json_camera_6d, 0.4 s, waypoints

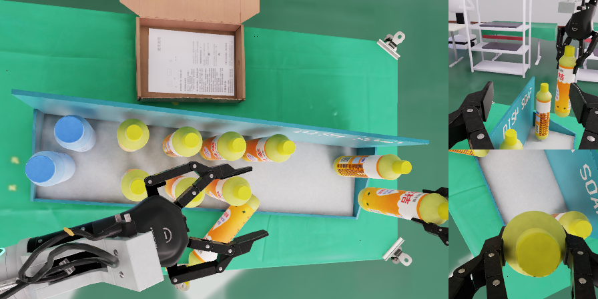R 346 100 667, -58 -15 80, 43 -89 14, 48. L 36 63 465, 93 -24 26, 24 97 4, 75. Camera 889, 26 -3 -96
{"right": {"position": [0.346, 0.100, 0.667], "rotation": [-0.694, -0.425, -0.581, 0.427, -0.893, 0.142], "gripper": 0.048}, "left": {"position": [0.036, 0.063, 0.465], "rotation": [0.266, -0.025, -0.964, 0.239, 0.970, 0.040], "gripper": 0.075}}

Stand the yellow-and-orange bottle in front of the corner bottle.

{"right": {"position": [0.339, 0.111, 0.761], "rotation": [-0.683, -0.452, -0.574, 0.452, -0.879, 0.155], "gripper": 0.032}, "left": {"position": [0.036, 0.063, 0.465], "rotation": [0.267, -0.025, -0.963, 0.240, 0.970, 0.041], "gripper": 0.076}}
